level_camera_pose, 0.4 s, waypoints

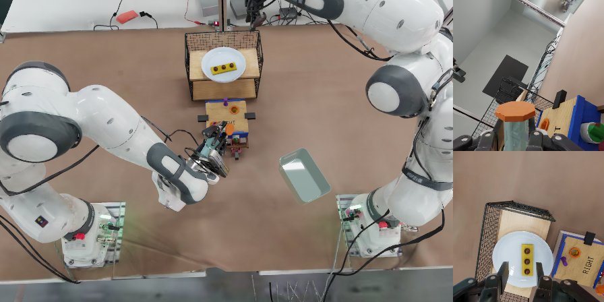R 78 675 776, -11 99 1, 28 4 -96, 36. L -11 876 481, 53 1 85, 41 87 -27, 27. Camera 1055, -1 91 40, 100 1 0
R519669444489599501528504404036 L497719370553501585541587473027

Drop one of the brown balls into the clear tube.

R509679444486599501510502400035 L497718371554500584506600496000
